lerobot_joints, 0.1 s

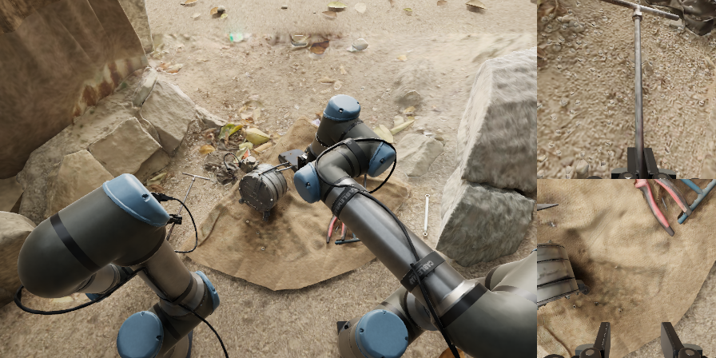R joints -57 -79 -108 -83 101 88, 388 -144 298, -9 14 -99, -82 -57 0, 45. L joints -49 -99 -153 -3 61 47, 431 324 45, 50 -24 -83, -21 -97 16, 8. Camera -112 -24 1110, 55 0 -83, -1 -100 -1
{"right_j1.pos": -56.7, "right_j2.pos": -78.8, "right_j3.pos": -107.7, "right_j4.pos": -82.8, "right_j5.pos": 101.1, "right_j6.pos": 88.4, "right_grip.pos": 51, "left_j1.pos": -48.7, "left_j2.pos": -99.1, "left_j3.pos": -153.3, "left_j4.pos": -3.3, "left_j5.pos": 60.6, "left_j6.pos": 46.6, "left_grip.pos": 9}

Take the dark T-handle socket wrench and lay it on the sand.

{"right_j1.pos": -56.7, "right_j2.pos": -78.8, "right_j3.pos": -107.7, "right_j4.pos": -82.8, "right_j5.pos": 101.1, "right_j6.pos": 88.4, "right_grip.pos": 51, "left_j1.pos": -49.0, "left_j2.pos": -102.6, "left_j3.pos": -153.2, "left_j4.pos": 0.3, "left_j5.pos": 60.7, "left_j6.pos": 46.3, "left_grip.pos": 0}
